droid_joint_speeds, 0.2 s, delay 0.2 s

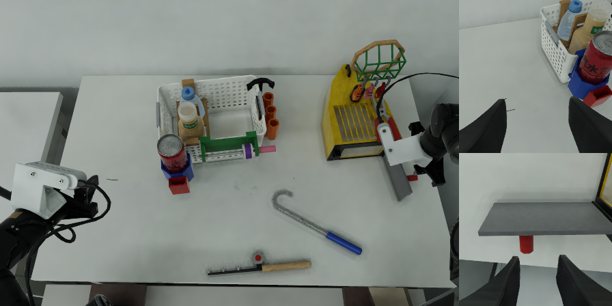R joints -11 103 -74 -8 62 -107, 343 -395 109, 7 -16 -98, 99 15 4, 28. L joints 42 47 -43 -51 65 66, 237 308 267, 80 -18 -58, -22 -98 0, 49. Camera 3 14 854, 44 3 -90, 2 -100 -3

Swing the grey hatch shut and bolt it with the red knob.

[-0.02, -0.01, 0.00, 0.02, 0.00, -0.03, 0.67, 0.00, 0.00, 0.00, 0.00, 0.00, 0.00, 0.45]
